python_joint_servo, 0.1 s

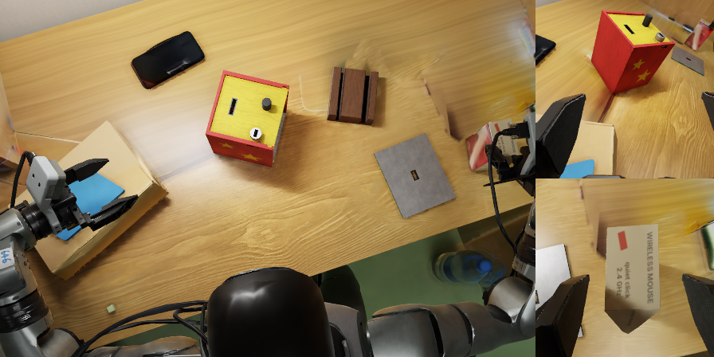R joints -5 -66 -35 7 24 68 50, 249 -417 118, 64 -3 -77, -4 -100 1, 63. L joints -19 73 20 5 -53 46 -75, 272 212 185, 41 -86 -30, -78 -50 38, 82. Camera 97 10 942, 19 -3 -98, -15 -99 0
right.servo_j([-0.092, -1.150, -0.617, 0.117, 0.416, 1.183, 0.870])
right.gripper.move(0.063)
left.servo_j([-0.326, 1.266, 0.342, 0.085, -0.931, 0.798, -1.315])
left.gripper.move(0.082)

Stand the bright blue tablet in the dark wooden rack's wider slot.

right.gripper.move(0.064)
left.servo_j([-0.492, 1.275, 0.094, 0.221, -0.894, 0.671, -1.375])
